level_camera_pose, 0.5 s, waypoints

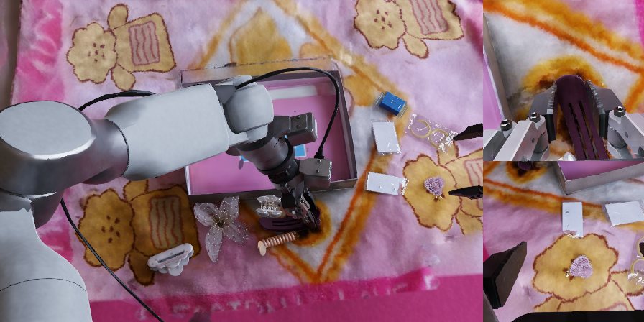R 351 932 371, -61 79 12, 19 0 98, 99. L 127 1040 315, 41 86 -29, -10 -28 -96, 25. Camera 1064, 0 93 38, 100 0 0
R588733343439579512519500598099 L532760329541586471490472404025

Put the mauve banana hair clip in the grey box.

R588733343439579512519500598100 L532746328542587474493475403000
